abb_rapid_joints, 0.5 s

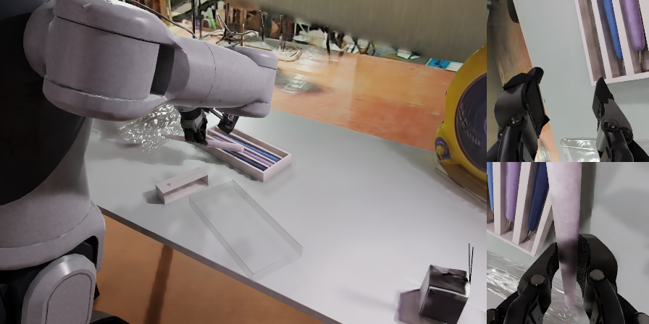R joints -15 -85 -8 -71 130 26 -64, 445 50 63, 30 5 -95, -91 -28 -30, 17. L joints 37 -63 -38 -55 132 -28 37, 571 113 114, 38 -73 -57, -63 24 -73, 44. Camera -254 -623 665, 66 49 -57, 60 -80 0
T_ROB_R: MoveAbsJ [-14.8,-85.4,-8.2,-71.0,130.1,25.9,-64.2], vmax, fine, tool0;
T_ROB_R: g_MoveTo 17.2;
T_ROB_L: MoveAbsJ [36.8,-62.6,-38.4,-54.6,131.6,-28.0,37.2], vmax, fine, tool0;
T_ROB_L: g_MoveTo 43.7;

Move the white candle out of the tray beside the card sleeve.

T_ROB_R: MoveAbsJ [-16.3,-87.6,-9.0,-76.6,130.8,29.5,-65.8], vmax, fine, tool0;
T_ROB_R: g_MoveTo 0.0;
T_ROB_L: g_MoveTo 44.0;
